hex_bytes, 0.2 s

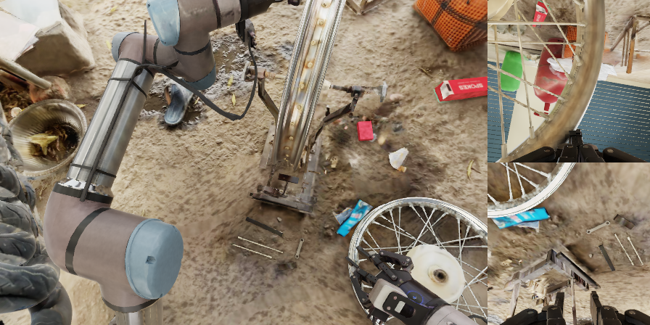R 218 596 -50, -38 77 52, -80 0 -60, 31. L 112 325 485, 90 8 44, -45 15 88, 0. Camera 851, -7 95 30, 100 7 0

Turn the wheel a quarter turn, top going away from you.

800800800800800800A507A48A47437F78047F78B1
